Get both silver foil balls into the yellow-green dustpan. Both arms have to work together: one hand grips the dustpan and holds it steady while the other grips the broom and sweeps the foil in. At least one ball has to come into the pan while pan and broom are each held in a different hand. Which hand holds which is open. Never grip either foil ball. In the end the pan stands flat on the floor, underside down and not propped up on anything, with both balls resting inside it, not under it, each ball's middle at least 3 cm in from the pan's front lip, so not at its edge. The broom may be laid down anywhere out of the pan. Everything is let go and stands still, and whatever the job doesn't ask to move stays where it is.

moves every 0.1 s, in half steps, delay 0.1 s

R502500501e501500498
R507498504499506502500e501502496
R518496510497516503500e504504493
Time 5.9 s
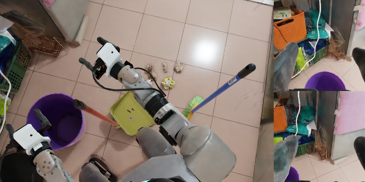C575 R462669324423515562563502578071e525649260 L416672273439520577579513560071e470651202

R528492516495526503500e506506487
R538488520493532505500e509506484
R547488519492536506500e510508479
R558488518489542507500e512508476
R569488514486548507500e512508474
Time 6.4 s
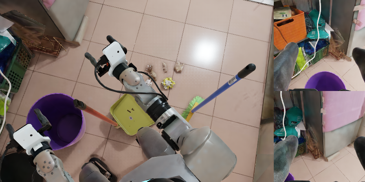C575 R471668328439516578579507560071e527651257 L416672273439520577579513560071e470651202

R579488509485552505500e515508470
R585490502485554505500e513508469
R592492494485554503500e514506468
R595492484483554501500e516506466
R599492474482554500500e516504466
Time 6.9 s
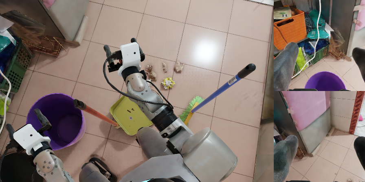C575 R490667328475526593597514522071e530652250 L416672273439520577579513560071e470651202

R598492465480552499500e514502465
R597490457480550496500e514502465
R595488450481546494500e513500466
R591488446482544493500e513500466
R585486444482540493500e512498468
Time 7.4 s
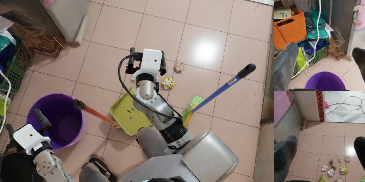C575 R511665318512539591598511482071e533652243 L416672273439520577579513560071e470651202

R577484444485536493500e511498472
R570484446487532491500e511496475
R560486451489526491500e508496478
R546488458491522492500e506496481
R537492466492516494500e505498485
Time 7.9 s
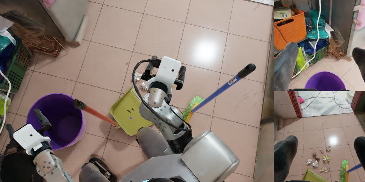C575 R525662308534546582591504460071e535652238 L416672273439520577579513560071e470651202

R524494478495510496500e503498490
R513500488497504497500e502498494
R508502494
R507504495
R504502495
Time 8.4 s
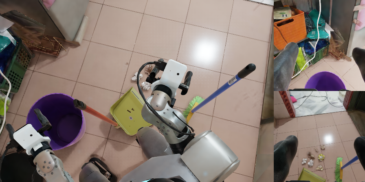C575 R527661306538547580590502456071e536651235 L416672273439520577579513560071e471651201

R504502495
R504502495
R503502497
R503504497
R503504497
R503504497
R503504497
R503504497
R503504497
R503504497
R531504485 L521508481498512496500
R559506474500500497500 L541514464497522492500
R566500475 L548510459497526492500
R565494479507500501500 L558502478499528492500
R569494478507502501500 L567500486498532490500
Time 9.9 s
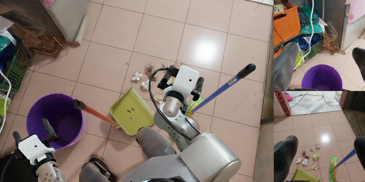C575 R537662301539547579590500456071e543648228 L424675266450525583587510549071e473651194

R569494478507502498500 L566502491498530490500
R571492479508500499500e552454455 L569500493497530492500
R575492477507500498500e552446455 L573502494495530490500
R571494479507502498500 L569502496495528490500
R572496483507504498500 L572502496494528492500
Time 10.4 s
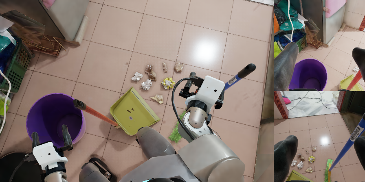C575 R552662295539545580590501456071e552639218 L439676264472531591596505528071e476650187

R577496484507502498500 L571504497494528492500
R577496484505504497500 L568504495494528492500
R556496490504504495500 L547504498494520495500
R548494499504504495500e520480498 L538504496495516496500
R547494503502504494500e523482504 L535504496495514496500
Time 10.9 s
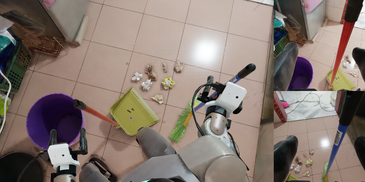C575 R563662293540541582589503455071e556632213 L451676264489535593599501511071e477649183

R547494503502504494500 L535506493495512496500
R543494502502504494500 L531504495494510498500
R538494501501504493500 L526504494494510498500
R536492501501504493500 L522504495496508499500
R534494500501504493500 L521506494497508497500
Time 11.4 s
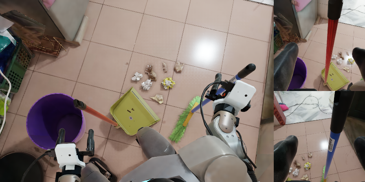C575 R569662295541540582589504454071e558631215 L457677263497538593600499503071e478648182

R533492502501502493500 L520504496497508497500
R533492502501502493500 L518504494497508497500
R528492501500502494500 L512504495
R524494497500504494500 L508504494
R518492497500502494500 L504502495
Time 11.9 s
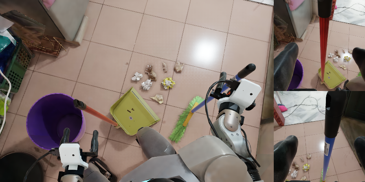C575 R571662296541539582589504454071e559631215 L460677263502538592600498499071e477648181

R517494496500502494500 L502502494
R517494496500502494500 L501502496
R517494496500504494500 L501504496
R517494496500504494500 L501504496
R517492496500504494500 L501504496
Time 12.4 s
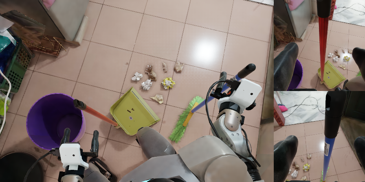C575 R571662296541539583589504454071e560631215 L460677263502538592600498499071e478648181

R517494496500502494500 L501504496
R517492496500502494500 L501504496
R517492496501502493500 L501504496
R518492494500502494500 L501502496
R518494494500502494500
R517494496498502493500
R518494494498504493500
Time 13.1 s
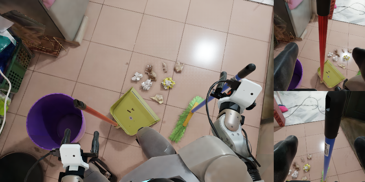C575 R571662296540539583589504454071e560631215 L460677262502539592600498499071e478648181

R518494494498504493500
R515494495500502494500
R514494496500502494500
R515494495500502494500
R525496511500502494500 L502506525504500498500
R535498527500502494500 L502510549510500495500
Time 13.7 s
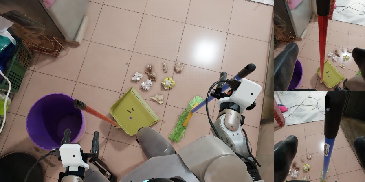C575 R572662297541539583589504454071e560631217 L460677263502538592600498498071e477649183

R541500532498504493500 L501516567512498492500
R542500525498504493500 L501518567512498492500
R537500518498504493500 L502518559512498492500
R534498513498504493500 L504516551512500492500
R526496506498504496500 L503512537508500494500
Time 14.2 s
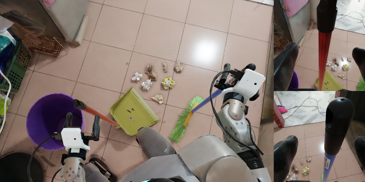C575 R576663304541538583589504455071e563633222 L461680277504530595600494498071e475651193

R523494498498504496500 L501508530
R520492496500504494460 L500504518501498498460
R518490497500502494460 L501500511501498498460
R518490497500502494460 L500498506501498498460
R518492497500502494462 L500498506501500498460
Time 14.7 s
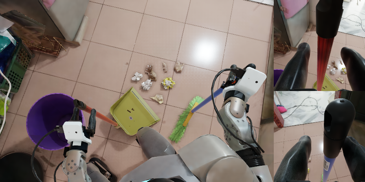C575 R576663304541539582589504454026e563633223 L461681280504529596600492498028e474651197

R518492497501502493474 L500498506501500498473
R517492496501502493478 L500498506501500498481
R517492496500502494478 L502498504501500498481
R517492496500502494478 L502498504501500498481
R517492496500502494490 L502498504
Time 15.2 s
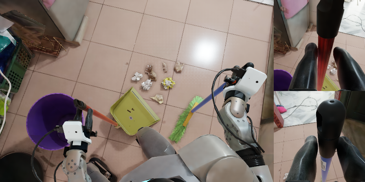C575 R576663304541539582589504454023e564633223 L461681280504529596600492498020e474651197

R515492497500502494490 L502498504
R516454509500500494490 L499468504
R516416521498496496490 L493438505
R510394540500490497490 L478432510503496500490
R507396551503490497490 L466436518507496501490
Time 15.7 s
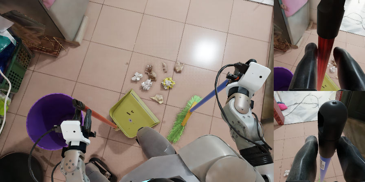C575 R576655307537542583591503458022e568629226 L459677280503532595600492499020e473651197

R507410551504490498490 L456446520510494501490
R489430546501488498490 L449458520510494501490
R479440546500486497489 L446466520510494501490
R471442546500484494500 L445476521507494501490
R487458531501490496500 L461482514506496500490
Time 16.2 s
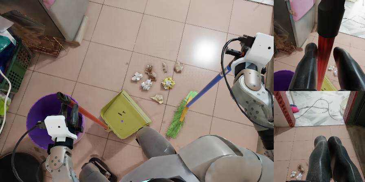C575 R570641318525541588596503471000e575622237 L449672283499531595600492503020e469651199

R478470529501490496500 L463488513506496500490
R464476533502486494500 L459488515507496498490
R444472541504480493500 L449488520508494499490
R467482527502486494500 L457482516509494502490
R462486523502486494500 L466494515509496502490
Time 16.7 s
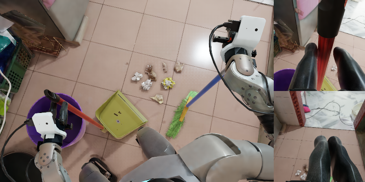C575 R559636325513540591599501485000e576619246 L441674285496532595599491507020e465650203

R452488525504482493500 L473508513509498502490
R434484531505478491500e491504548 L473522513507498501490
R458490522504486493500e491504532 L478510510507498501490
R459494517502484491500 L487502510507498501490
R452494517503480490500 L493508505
